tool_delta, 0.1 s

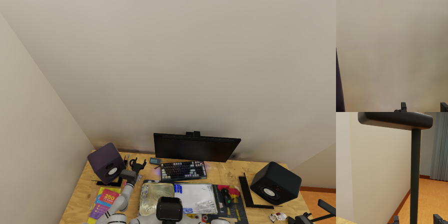R 873 1042 115, 92 23 31, 34 -6 -94, 62. L -191 1082 496, 19 25 95, 98 0 -19, 62. Camera 1289, 1 73 68, 100 -2 0

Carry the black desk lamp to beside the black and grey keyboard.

R506500512500501500500
